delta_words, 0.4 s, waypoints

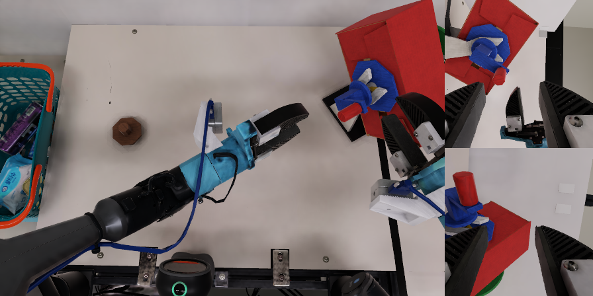R 260 435 179, -28 19 94, -12 -98 16, 47. L 113 473 179, 86 -1 50, -4 -100 4, 54. Camera 700, -1 96 27, 100 1 0

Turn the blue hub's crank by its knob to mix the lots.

R right 7 up 5 near 1 cw 2 tipleft 1 open 1 L right 0 tipaway 0 open 1
